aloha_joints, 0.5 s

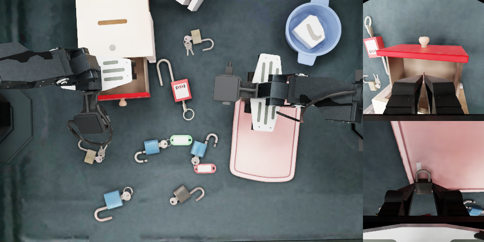R joints -9 1 41 1 35 -1, 36 -129 24, 2 25 -97, -99 10 0, 31. L joints 16 -8 43 -6 40 107, 79 154 55, 1 -29 -96, -5 96 -29, 1. Camera -2 16 869, -2 0 -100, -1 -100 0
[0.287, -0.148, 0.743, -0.097, 0.695, 1.872, 0.02, -0.153, 0.015, 0.708, 0.014, 0.603, -0.017, 0.56]

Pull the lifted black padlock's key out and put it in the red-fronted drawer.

[0.288, -0.145, 0.742, -0.090, 0.701, 1.868, 0.29, -0.146, 0.016, 0.707, 0.009, 0.611, -0.010, 0.83]
